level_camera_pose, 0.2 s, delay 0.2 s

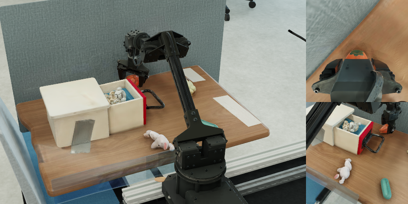R -58 694 1224, -7 97 23, 92 15 -36, 55. Camera 725, 0 53 85, 100 -1 0
R486673556493597523592515464055

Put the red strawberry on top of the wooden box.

R485677557493597523592515464055
